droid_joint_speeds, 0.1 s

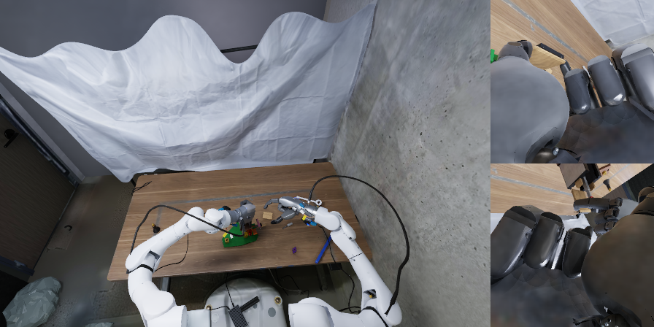R joints -69 -66 16 -115 25 14 38, 440 -162 332, -18 66 -73, -97 -26 1, 71, tips -80 -126 220, -80 -211 221, -31 -144 124, -10 -148 121, 4 -149 111. L joints -1 39 52 -124 80 -52 -29, 525 -31 275, 84 11 -54, 13 -99 -1, 43, tips -55 135 227, -53 190 229, -23 143 133, -4 147 129, 11 154 118. Camera -90 -40 1311, 67 -1 -75, -6 -100 -3

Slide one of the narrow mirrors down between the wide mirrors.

[0.00, 0.00, 0.00, 0.00, 0.00, 0.00, 0.00, 0.24, 0.000, 0.000, 0.000, 0.000, 0.000, 0.000, 0.000, 0.000, 0.000, 0.000, 0.000, 0.000, 0.000, 0.000, 0.000, 0.00, 0.00, -0.01, 0.00, 0.00, 0.00, -0.01, 1.00, 0.000, 0.000, 0.000, 0.000, 0.000, 0.000, 0.000, 0.000, 0.000, 0.000, 0.000, 0.000, 0.000, 0.000, 0.000]
